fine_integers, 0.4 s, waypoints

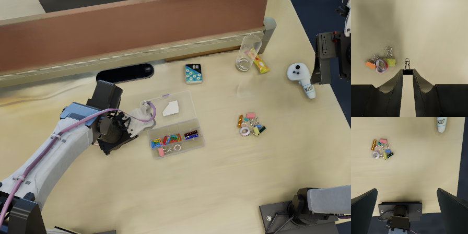R 272 -359 317, 44 -1 -90, -3 -100 0, 87. L 264 174 84, 9 -26 -96, -96 -29 -1, 14. Camera 3 43 868, 38 -6 -92, -16 -99 0
27160,-35922,31659,30560,-468,7144,8700,26384,17446,8445,23787,-17737,3402,1370

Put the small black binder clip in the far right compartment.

27181,-35924,31674,30555,-464,7163,8700,30209,1946,6905,22494,-19252,4009,0
